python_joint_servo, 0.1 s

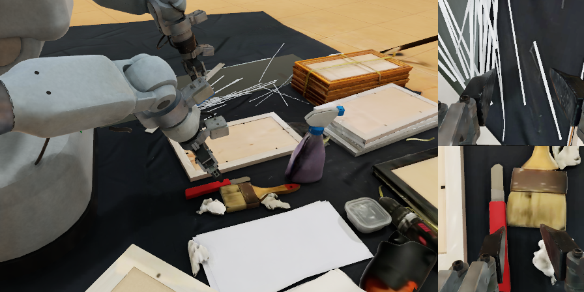R joints -80 63 1 106 47 -41 37, 320 -156 76, 44 5 -89, 10 -99 -1, 35. L joints 66 -53 -7 -98 -88 41 -53, 388 260 88, 29 -2 -96, 25 -96 10, 51. Camera 146 -757 610, 23 78 -59, 96 -28 0
right.servo_j([-1.400, 1.098, 0.013, 1.857, 0.821, -0.717, 0.645])
right.gripper.move(0.035)
left.servo_j([1.154, -0.932, -0.117, -1.714, -1.543, 0.723, -0.930])
left.gripper.move(0.051)

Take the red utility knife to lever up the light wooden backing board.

right.servo_j([-1.267, 1.129, -0.115, 1.765, 0.963, -0.719, 0.786])
left.servo_j([0.986, -1.051, -0.047, -1.517, -1.752, 0.734, -1.164])
